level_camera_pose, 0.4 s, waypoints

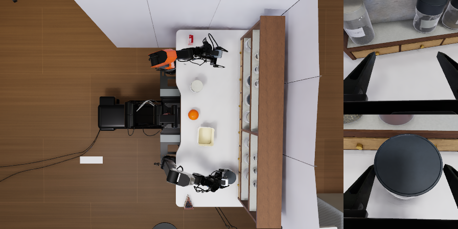R 375 1904 -460, 87 50 -2, -1 -2 -100, 93. L 335 1800 289, 92 36 -17, -19 0 -98, 92. Camera 2001, 1 100 -3, 100 -1 0
R594976135587550498499498400093 L584950322592536483481500402092

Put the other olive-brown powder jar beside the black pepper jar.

R595977135586550499499499400071 L584950322592536483481500402094
